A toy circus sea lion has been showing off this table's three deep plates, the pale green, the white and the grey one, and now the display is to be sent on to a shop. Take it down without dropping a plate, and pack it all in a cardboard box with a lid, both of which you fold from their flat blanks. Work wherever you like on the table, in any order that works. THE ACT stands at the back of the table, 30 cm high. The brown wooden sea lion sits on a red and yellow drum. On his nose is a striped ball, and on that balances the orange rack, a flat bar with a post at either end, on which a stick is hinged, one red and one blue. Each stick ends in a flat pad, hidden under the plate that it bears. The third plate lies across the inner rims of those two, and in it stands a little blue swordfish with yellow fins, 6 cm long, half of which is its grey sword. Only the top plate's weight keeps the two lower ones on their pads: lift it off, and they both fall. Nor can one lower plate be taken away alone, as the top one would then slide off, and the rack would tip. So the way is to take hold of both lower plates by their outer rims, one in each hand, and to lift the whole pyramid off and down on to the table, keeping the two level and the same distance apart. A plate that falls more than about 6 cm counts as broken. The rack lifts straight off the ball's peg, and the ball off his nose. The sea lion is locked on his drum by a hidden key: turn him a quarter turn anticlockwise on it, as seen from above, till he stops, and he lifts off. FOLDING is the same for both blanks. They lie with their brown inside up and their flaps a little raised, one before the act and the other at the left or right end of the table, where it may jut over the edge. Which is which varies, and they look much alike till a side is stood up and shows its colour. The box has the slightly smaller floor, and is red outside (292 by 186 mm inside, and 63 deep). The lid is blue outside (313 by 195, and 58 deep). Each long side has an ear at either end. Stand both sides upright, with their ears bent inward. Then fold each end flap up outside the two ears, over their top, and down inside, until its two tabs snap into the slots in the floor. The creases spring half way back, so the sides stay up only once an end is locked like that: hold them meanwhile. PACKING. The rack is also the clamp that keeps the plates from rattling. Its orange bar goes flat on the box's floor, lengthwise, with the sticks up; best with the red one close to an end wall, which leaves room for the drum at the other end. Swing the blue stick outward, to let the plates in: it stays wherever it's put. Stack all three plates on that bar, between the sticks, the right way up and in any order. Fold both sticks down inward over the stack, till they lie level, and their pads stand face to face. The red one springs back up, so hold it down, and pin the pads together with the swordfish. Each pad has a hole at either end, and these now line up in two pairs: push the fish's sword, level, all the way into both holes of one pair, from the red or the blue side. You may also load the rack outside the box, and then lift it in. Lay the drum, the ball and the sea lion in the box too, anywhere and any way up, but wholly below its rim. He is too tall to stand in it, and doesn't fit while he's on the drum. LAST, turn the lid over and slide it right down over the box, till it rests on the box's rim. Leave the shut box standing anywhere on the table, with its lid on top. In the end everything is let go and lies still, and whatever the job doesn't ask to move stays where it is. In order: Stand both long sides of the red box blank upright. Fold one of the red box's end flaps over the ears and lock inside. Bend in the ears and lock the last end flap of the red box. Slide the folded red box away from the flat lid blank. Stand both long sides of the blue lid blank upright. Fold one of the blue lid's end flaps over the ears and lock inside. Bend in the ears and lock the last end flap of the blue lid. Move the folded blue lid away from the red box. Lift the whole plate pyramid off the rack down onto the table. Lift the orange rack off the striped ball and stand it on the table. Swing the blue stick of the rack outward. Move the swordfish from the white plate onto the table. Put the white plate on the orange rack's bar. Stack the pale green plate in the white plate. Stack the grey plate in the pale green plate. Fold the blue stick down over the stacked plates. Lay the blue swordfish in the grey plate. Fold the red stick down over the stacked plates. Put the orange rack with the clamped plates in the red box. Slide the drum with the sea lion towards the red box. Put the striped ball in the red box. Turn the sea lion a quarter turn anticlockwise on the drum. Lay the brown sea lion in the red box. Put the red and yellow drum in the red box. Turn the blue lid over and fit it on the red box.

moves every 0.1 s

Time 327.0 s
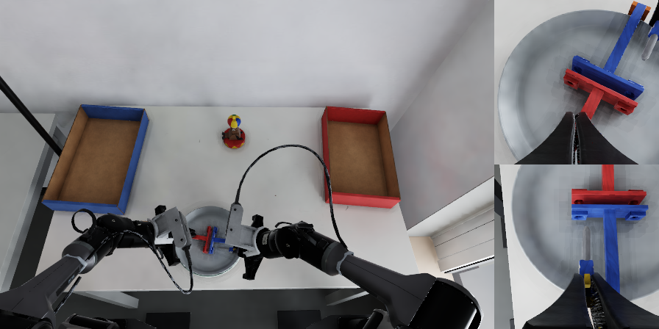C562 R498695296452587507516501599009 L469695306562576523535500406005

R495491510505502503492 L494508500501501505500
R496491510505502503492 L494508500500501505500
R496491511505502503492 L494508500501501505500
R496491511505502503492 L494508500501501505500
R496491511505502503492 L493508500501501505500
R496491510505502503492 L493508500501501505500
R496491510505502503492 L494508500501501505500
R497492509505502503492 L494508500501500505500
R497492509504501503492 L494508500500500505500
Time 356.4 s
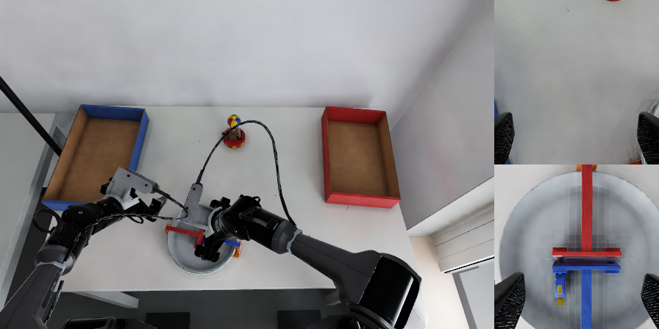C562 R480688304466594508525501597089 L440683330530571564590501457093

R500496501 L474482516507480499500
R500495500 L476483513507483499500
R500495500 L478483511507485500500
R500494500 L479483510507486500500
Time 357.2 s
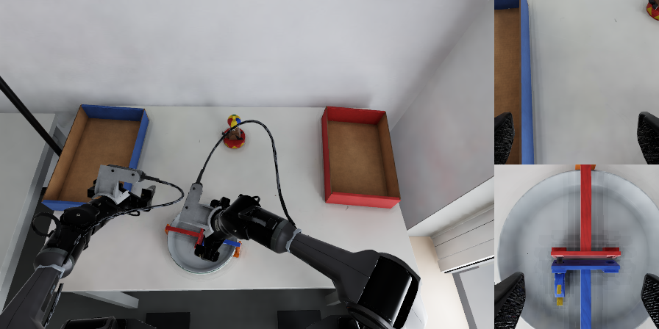C562 R480688304466594508525501597089 L432682333517569570598498479093

R500495500 L482483508507490502500
R500495500 L485483508506492502500
R500495500 L488484507506495503500
R499495499 L489483507506496503500
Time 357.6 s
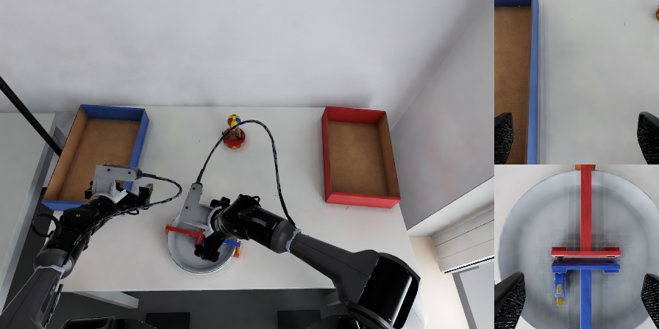C562 R480688304466594508525501597089 L430682333514569571599496485093

R499495500 L489483507507496504500
R500496500 L489483507506496504500
R500496500 L490483507506497505500
R500497500 L490483507506497504500
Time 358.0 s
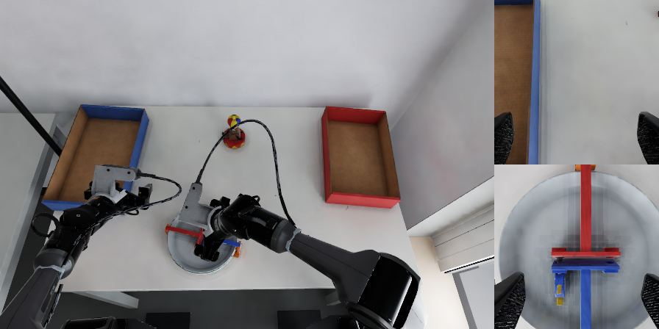C562 R480688304466594508525501597089 L430682333513569571599496485093

R500497500 L490482508507497504500
R500497500 L490482508507497504500
R500497499 L491482508507497504500
R500497499 L491482507507497505500
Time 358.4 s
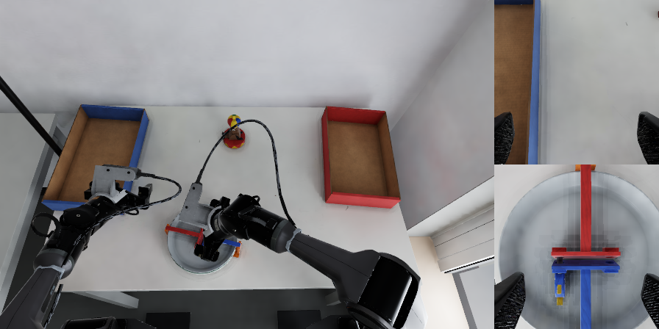C562 R480688304466594508525501597089 L430682333513569571599495486093

R500497500 L490483507507497505500
R500497500 L489482508507497505500
R500497500 L490483507507498504500
R500497499 L491483507507497504500
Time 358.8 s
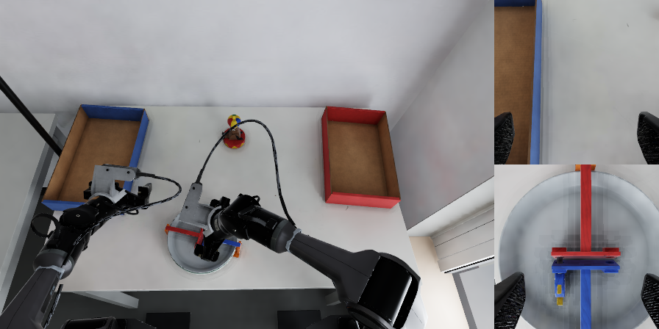C562 R480688304466594508525501597089 L430682334513569572599496486093

R500497499 L492484507506498504500
R500497500 L491484506506498504500
R500497500 L490484506506497504500
R497507501 L500488505505501503500
R494516502 L506491504505503501500
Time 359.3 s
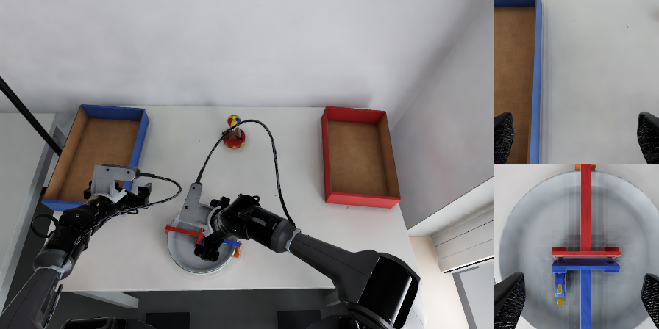C562 R480688304467594508525501597089 L430682334513568572599496486093

R494519503 L507493504505503501500
R494522504 L505492504504502502500
R495520503500499500500 L501491505504501502500
R495517502 L497490505504500503500
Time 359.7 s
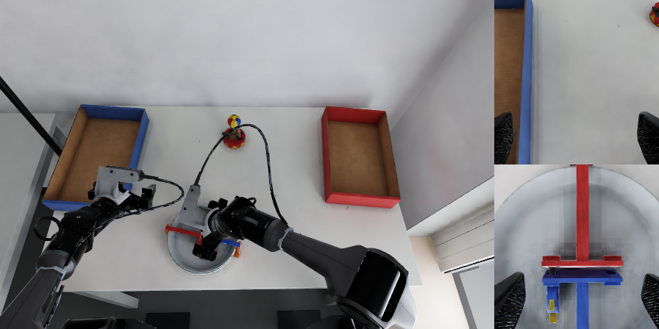C562 R479694305467594508525500597089 L432682333516568572598495483093

R496514501 L496490505504500503500
R496512500 L496489505504500503500
R497509500 L496489505504499503500
R497509500 L496489505503499503500
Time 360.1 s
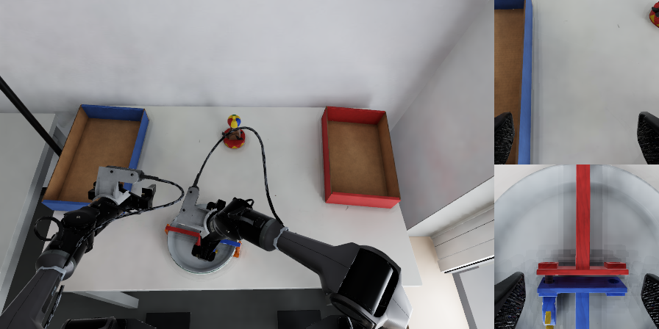C562 R477697306467594508525500597089 L432682333516568572598495483093

R497510500 L496490505503499503500
R497511500 L496489506504499503500
R498508500 L496488507505500503500
R499505499 L496488507505500503500
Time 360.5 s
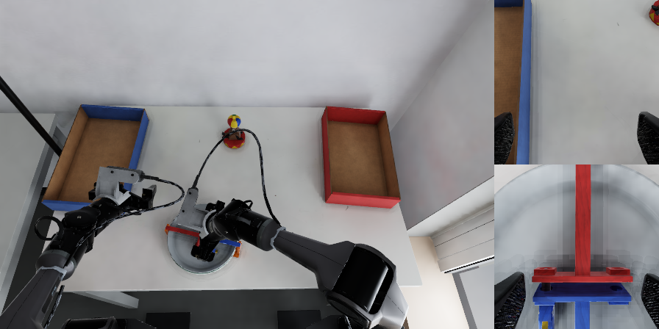C562 R477700306467594508525500597089 L432683333516568572598495483093

R499502499 L495488506504499503500
R500502499 L495489506504499503500
R500502499 L495489506504499503500
R500502499 L495488506504499503500
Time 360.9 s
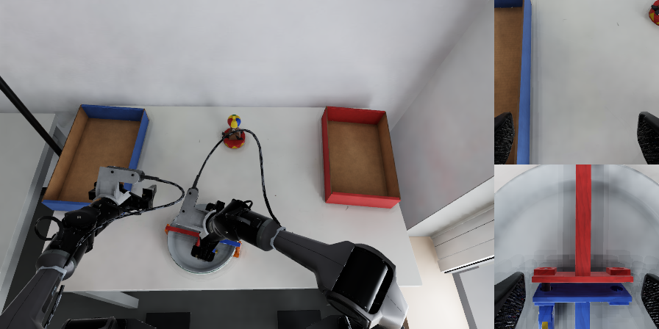C562 R477700306467594508525500597089 L432683333516568572598495483093

R499502499 L495488506504499502500
L495488506504499502500
L495488506504499503500
L496488506504499503500
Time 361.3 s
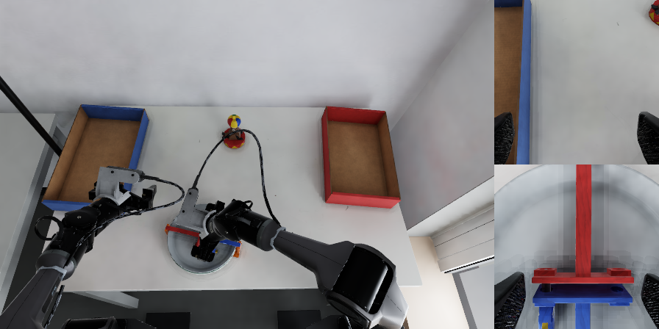C562 R477700306467594508525500597089 L432683333516568572598495483093

L496488506504499503500
L495488507505499503500
L495487507505499503500
L495487507505500503500
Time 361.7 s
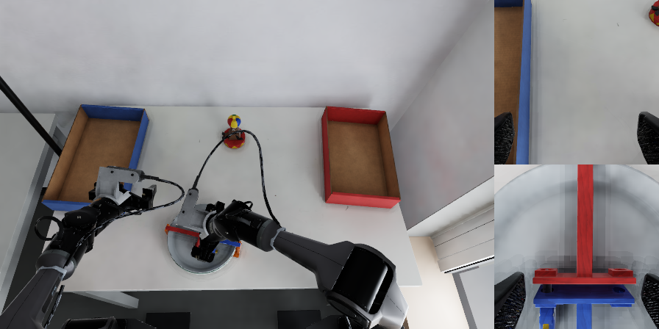C562 R477700306466594508524501597089 L432683333516568572598495483093

L495488506504499503500
L495488506504499503500
R499500501500499500492 L496488506504499503500
R498501501500499500492 L495488506505499503500
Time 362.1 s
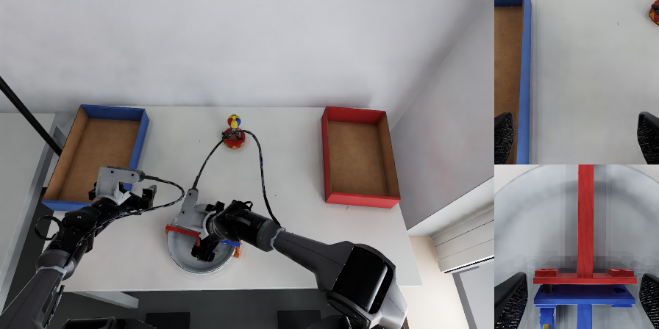C562 R477700306467594508524501597084 L432683333516568572598495483093

R498501501500500500460 L495488506505499503500
R498499502500500501460 L495488506504500503500
R498498502500500501460 L495488506504499503500
R498498502500500501460 L495488506504499503500
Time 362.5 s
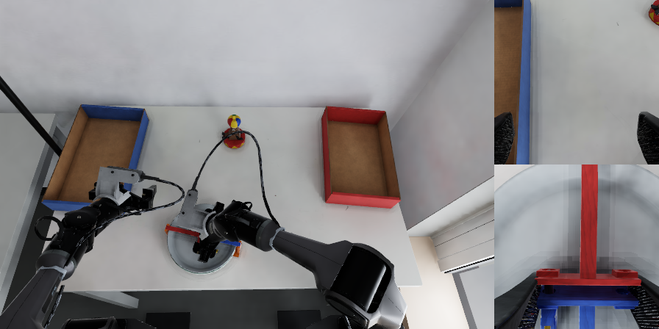C562 R476701306467594507523501597066 L432683333516568572598495483093

R498498501500500501460 L496488506504499503500
R498498501500500501460 L495488506504499503500
R501484504500502501490 L495488507505499503500
R505470508500504501490 L495487507505499503500
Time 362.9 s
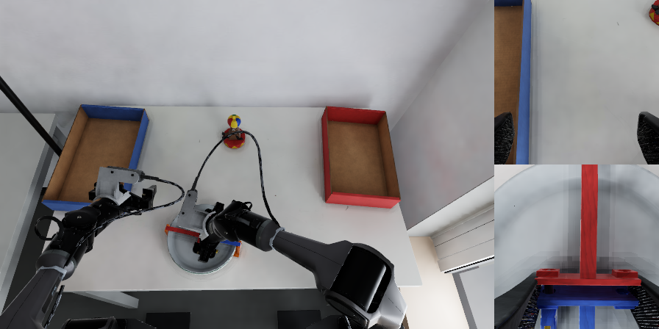C562 R477701306467594506523501597066 L432683333516568572598495483093

R508457511500505501490 L495488507505499503500
R507457513501505502490 L495488506504499503500
R510452518503506503490 L495488506504499503500
R514450520503508503490 L495488506504499503500
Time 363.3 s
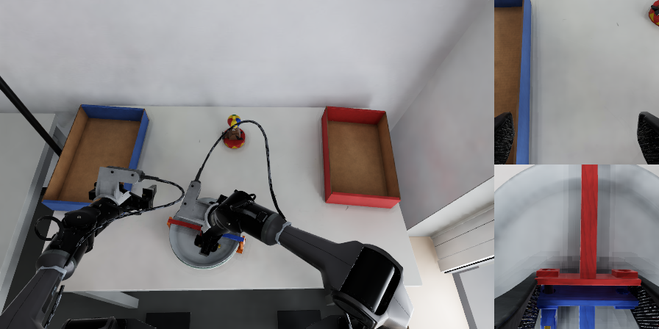C562 R479694307469595506526503596066 L432683333516568572598495483093

R518447521503509503490 L495488506504499503500
R526455524503511503490 L504489505504503503500
R534466526503513503490 L513489503504506503500
R536475525502513502490 L518489502504507502500
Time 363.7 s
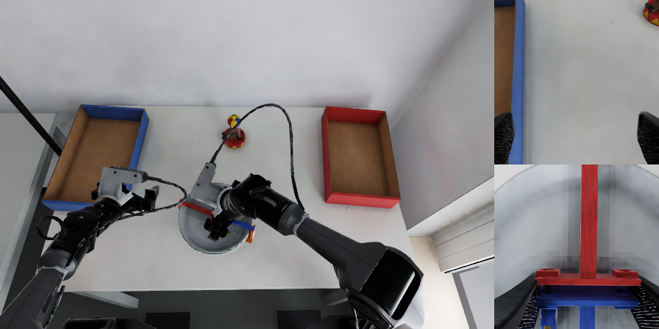C562 R486684313469594510536502593066 L434683333518568571598495481093

R539482525502514501490 L526490500504510502500
R540485525502515501490 L531490498504512501500
R538486525502514501490 L533491496503512501500
R538485526503514502490 L532491494503512501500
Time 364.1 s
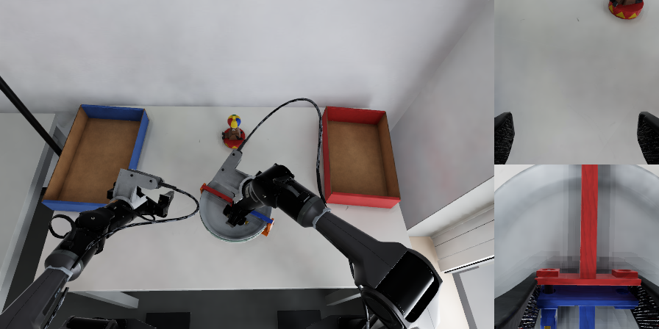C562 R499682321471595514551502586066 L446683331528568568594494467093

R539485527503514502490 L532491493503512501500
R537486526503514502490 L529491493503511501500
R538486527503514501490 L524491494504509501500
R539486527503515501490 L520490496504508500500
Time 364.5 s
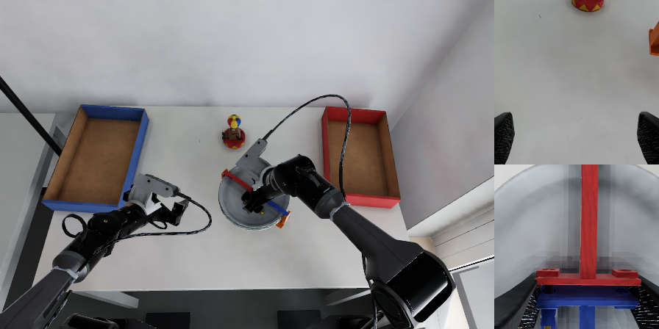C562 R510681329473595518562502578066 L455684327536569563590493456093

R538486526503514501490 L516490498504506500500
R539485527503514501490 L509489501504504501500
R539484527503514501490 L504490503504502501500
R538483527503514501490 L501489504504501501500
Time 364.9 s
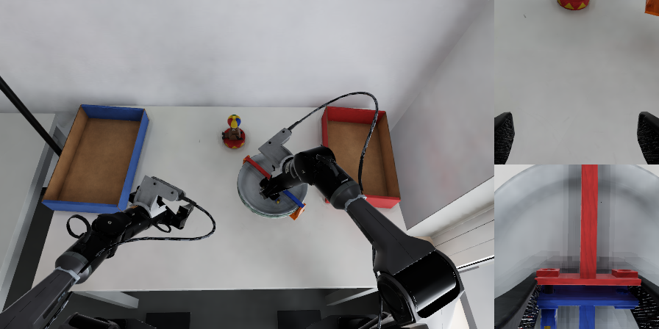C562 R522680336476595522573502568066 L458684326539569561588493452093

R538483528503514501490 L501489505505501501500
R539485529503515500490 L501489505505501501500
R538488527503514500490 L500490505505501501500
R537489526502513500490 L500490505504500501500
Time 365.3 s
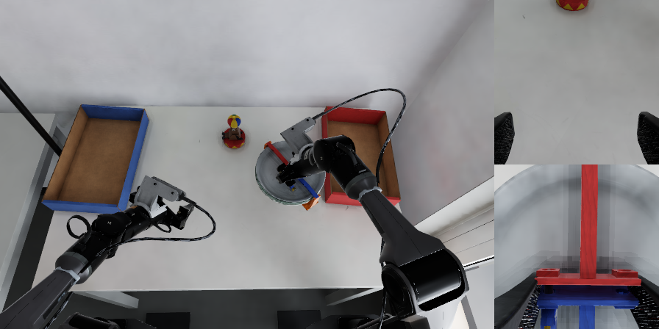C562 R533678344480594526582502557066 L458684326539569561587493452093

R533489523502512500490 L500490505504500501500
R529488520502510500490 L500490505504500501500
R524488517502509500490 L499490506504500501500
R521489515502507500490 L499490506504500501500
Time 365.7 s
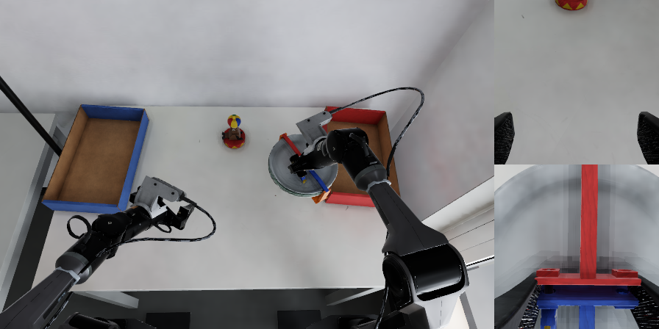C562 R541678349482594527587502549066 L459684325540569561587492452093

R516489512502506500490 L499490506504500501500
R514489511503505500490 L499490506504500501500
R513489510503505500490 L499490506505500501500
R513489510503505500490 L499490505504500501500
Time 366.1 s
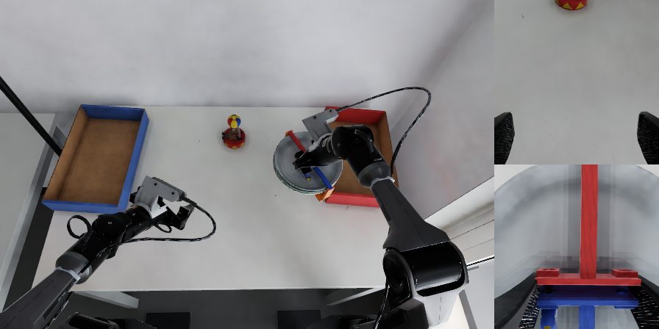C562 R544677350483595528589503546066 L459684326540569561587492452093

R513488510503505500490 L499491505504500501500
R513488510503505499490 L499491505504499500500
R512488510503504499490 L499491505504499500500
R510489508503503499490 L499491505503499500500
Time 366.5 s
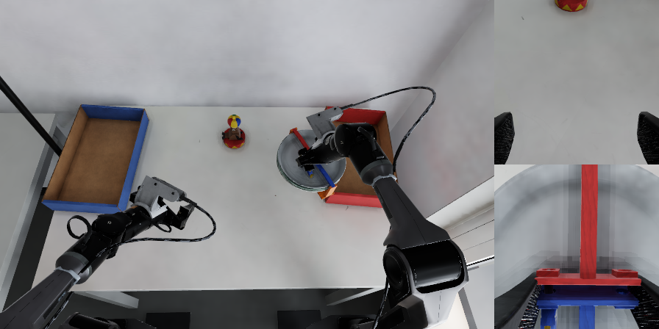C562 R546677352484594529590502543066 L459684326540568561587493452093

R508489506502502500490 L499492504503499501500
R506489505503502500490 L498492504503499501500
R505489505503502500490 L499491505503499501500
R505489505503502500490 L499491505504500500500
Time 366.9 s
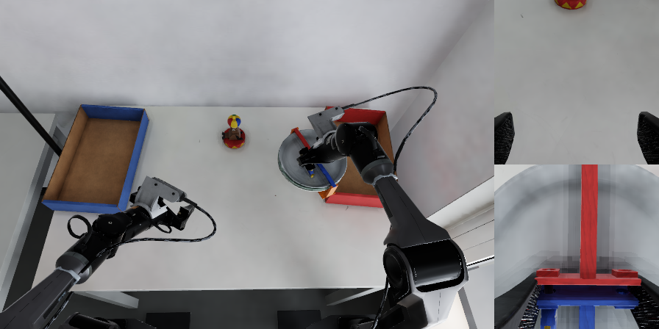C562 R547677352484595528591502542066 L459684325540569561587493451093

R505489505503502500490 L499491505504499500500
R505489505503502500490 L499491505504499500500
R505489505503502500490 L498492505503499500500
R505489505503502500490 L498492505503499501500
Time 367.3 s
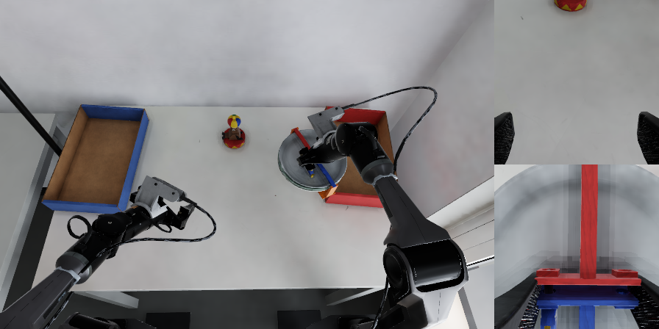C562 R547677352484595528591502542066 L459684326540568561587493451093

R505489505503502500490 L498492505503499501500
R504491505 L498492505503499501500
R503493503 L498491505504499500500
R502495501 L499491505504499500500
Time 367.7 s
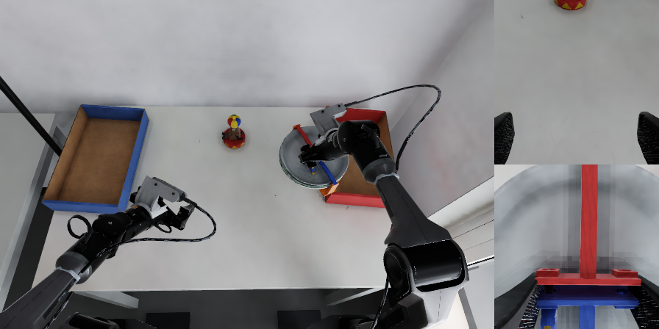C562 R548676353485594530591502541066 L459684326540569561587493451093

R501496501 L498491505504499500500
R501496501 L498492505503499501500
R501496501 L498492505503499501500
R501497501 L498492505503499501500
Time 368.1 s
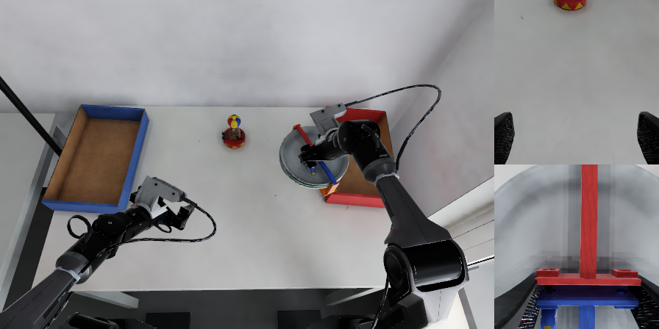C562 R548675353485594530591502541066 L459684325540569561587493451093

R501497500 L498491505503499500500
R501497500 L498491505504499500500
R501497500 L499491505504499500500
R501497500 L499491505504499500500
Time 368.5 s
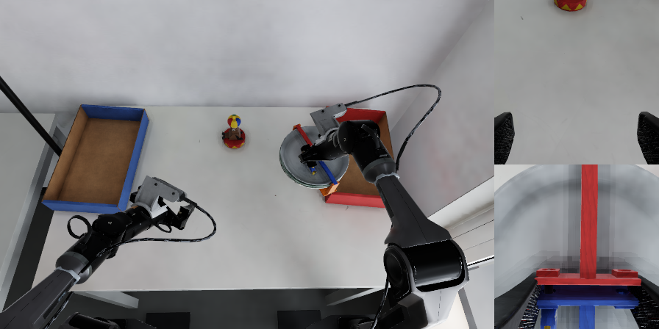C562 R548675353485594530591502541066 L459684326540569561587493451093

R501497500 L498492505503499500500
R501497500 L498492505503499501500
R500497500 L498492504503499501500
R500497500 L498492504503499501500
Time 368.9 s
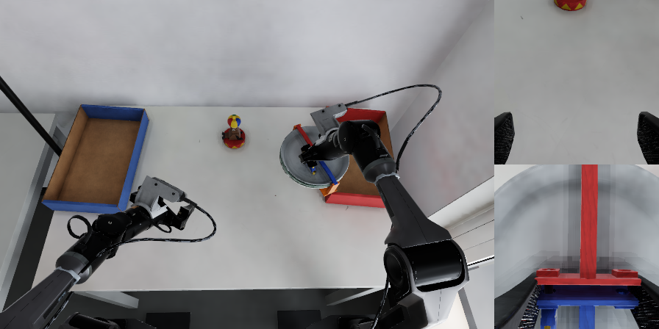C562 R548675353485594530591502541066 L459684325540569561587493451093

R500498500 L498492505503499500500
R500497500 L498491505504499500500
R500497500 L498491505504499500500
R500497500 L499491505503499500500
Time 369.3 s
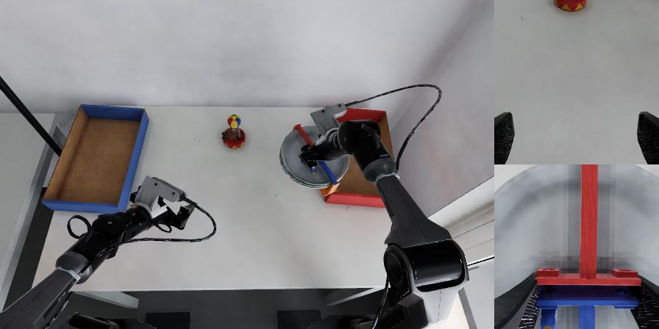C562 R548675353485594530591502541066 L459684326540568561587493451093

R500498500 L498492505503499500500
R500498500 L498492505503499500500
R500498500 L498492505503499501500
L499492504503499500500
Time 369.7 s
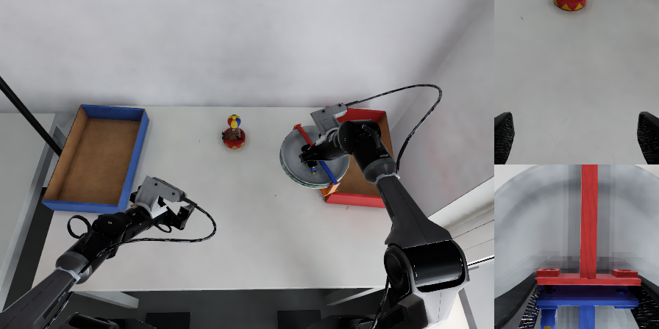C562 R548675353485594530591502541066 L459684326540569561587493451093

L498492505503499500500
R514501506500505500490 L498491505503499500500
R528503511500510500490 L498491505503499500500
R528504511500510500490 L499491505503499500500
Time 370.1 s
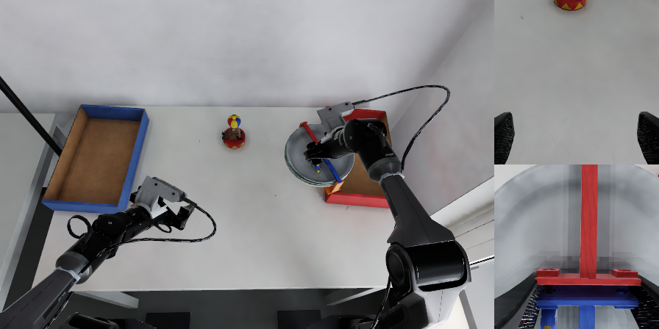C562 R553674355486594532594501535066 L459684326540569561587493451093

R531506515500511500490 L499492505503499500500
R532507519500512500490 L499491505503499500500
R528506518500511500490 L499491505504499500500
R531505520500512500490 L498491505504499500500
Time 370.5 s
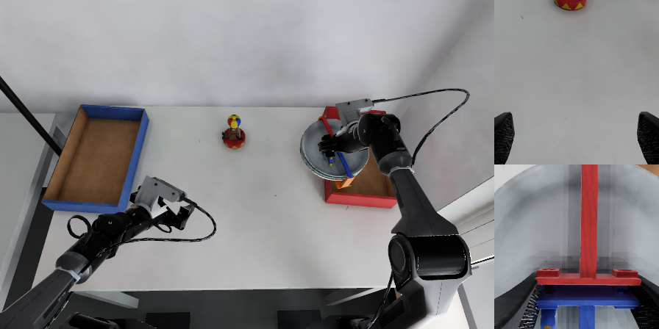C562 R563675360491594534597501523066 L459684326540569561587493451093

R532504522499512500490 L498491505503499500500
R529503520499511500490 L498492505503499501500
R531502520499511500490 L498492504503499501500
R533502520499512499490 L498492505503499500500
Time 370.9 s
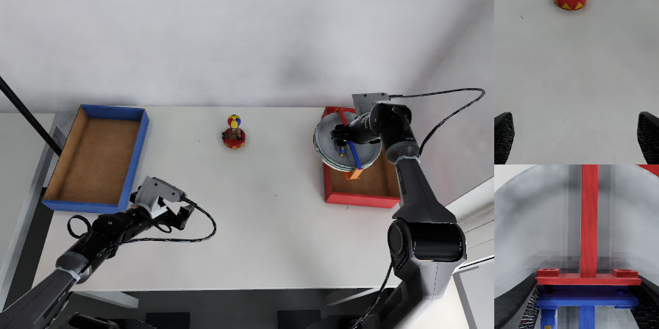C562 R572675366494594535599502511066 L459684325540569561587493451093

R530501518499511499490 L498491505504499500500
R532501519499512499490 L504494504503500501500
R533500520500512500490 L509497502503502502500
R530499518500511500490 L510498501502502503500
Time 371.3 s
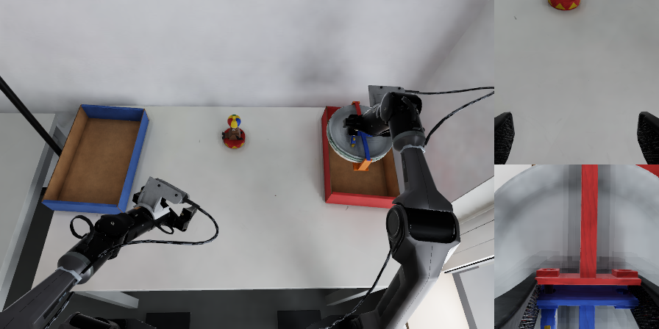C562 R582676373499594534600501498066 L460684325541569560586493449093

R523507515500507500490 L508499502502502503500
R515513511500503499490 L506498503502501503500
R509516510 L505497503503501503500
R507514510 L504496504503500502500
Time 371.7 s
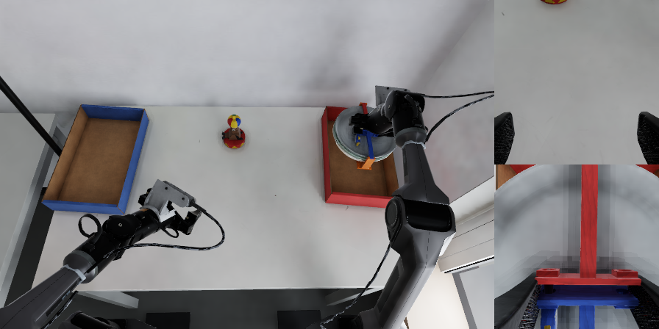C562 R588681377501595532600502491066 L464686323541571558584495446093

R506509510 L503495505503500502500
R505505508503499499490 L503496505503500502500
R503503506503499499490 L503496505503500502500
R501503505503499499490 L503495505503500503500
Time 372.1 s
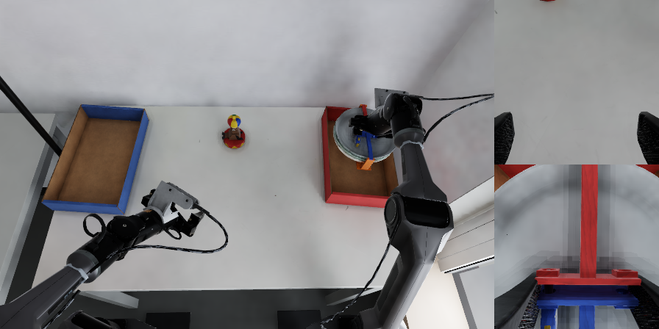C562 R590685379501595532600502490066 L465687323541572557583496445093

R500504504503499499490 L504495505503500503500
R500506503 L504495505503500502500
R500505502 L502495506504500502500
R500502502 L500493507504500502500
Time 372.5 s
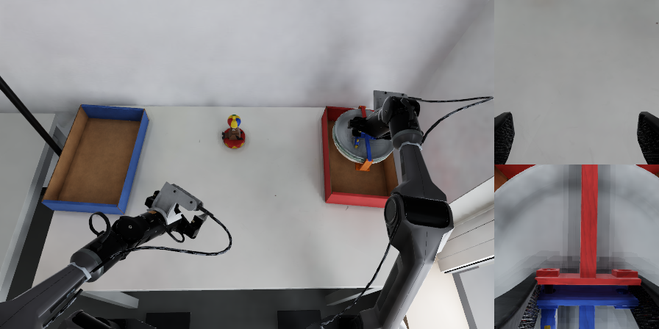C562 R590687379501594533600502490066 L467688322541573555583496444093

L499492508505499501500
R499498502 L498492508505499501500
R500498502 L498492508504499501500
R500497501 L497493507504498501500
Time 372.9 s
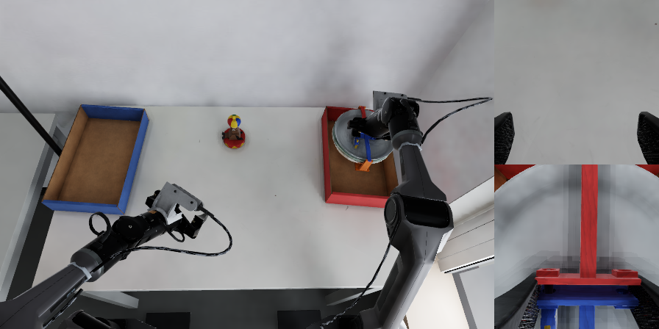C562 R590688379502594533600502490066 L467688322542572555582496443093

R499497501 L497493507504498501500
R499497501 L498493507504499501500
R499497501 L498493507504498501500
R499497501 L498493507504498501500
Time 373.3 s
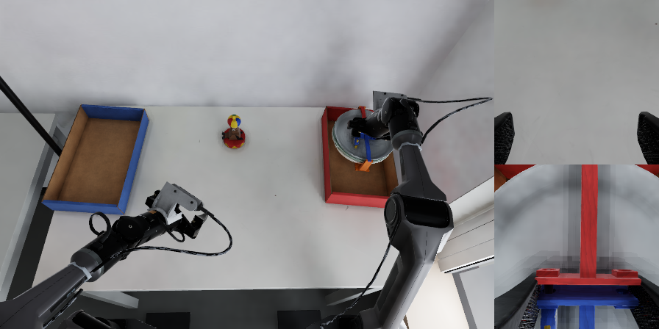C562 R590688379502594533600502491066 L467688322541572555582496443093

R499497501 L498493507504498501500
R499497501 L497493507504499501500
R500496500 L497493507504499501500
R499496500 L497493507504498501500
